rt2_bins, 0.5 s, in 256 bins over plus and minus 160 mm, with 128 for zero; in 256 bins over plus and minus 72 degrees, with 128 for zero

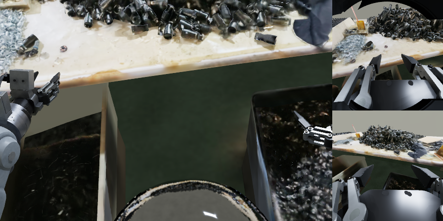R 418 -319 103, 92 28 -28, 30 -95 1, 98. L 606 302 82, 89 -20 -40, -21 -98 1, 59. Camera 0 0 854, 51 1 -86, -10 -99 -7

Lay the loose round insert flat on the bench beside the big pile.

0 128 128 128 128 128 128 0 202 122 111 131 141 133 131
